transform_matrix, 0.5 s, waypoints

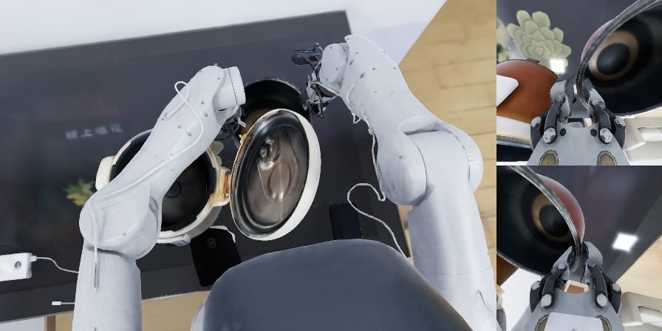R 580 -194 157, 9 19 -98, 11 -98 -18, 14. L 561 32 159, 13 -4 -99, 11 -99 6, 14. Camera 189 33 1027, 27 -4 -96, -15 -99 0
right matrix: 0.990 0.109 0.094 0.580 0.090 -0.978 0.188 -0.194 0.112 -0.177 -0.978 0.157; gripper: 0.014
left matrix: 0.985 0.106 0.133 0.561 0.112 -0.993 -0.042 0.032 0.128 0.056 -0.990 0.159; gripper: 0.014

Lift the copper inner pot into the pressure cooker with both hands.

right matrix: 0.986 0.025 0.164 0.613 -0.004 -0.984 0.176 -0.096 0.165 -0.174 -0.971 0.311; gripper: 0.000
left matrix: 0.984 0.009 0.175 0.616 0.017 -0.999 -0.042 0.133 0.175 0.045 -0.984 0.315; gripper: 0.000
